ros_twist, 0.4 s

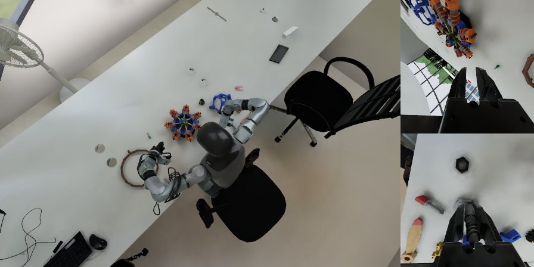R 166 -219 29, -9 23 -97, 90 44 2, 17. L 285 169 151, 42 -63 -65, 11 75 -66, 17. Camera -76 196 1235, 23 -20 -95, -68 -74 -1

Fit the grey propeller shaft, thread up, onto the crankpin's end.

right_twist: {linear: {x: 0.012, y: 0.013, z: 0.096}, angular: {x: -0.01, y: 0.00, z: -0.05}}
right_gripper: {position: 0.000}
left_twist: {linear: {x: 0.000, y: 0.000, z: 0.000}, angular: {x: 0.00, y: 0.00, z: 0.00}}
left_gripper: {position: 0.017}
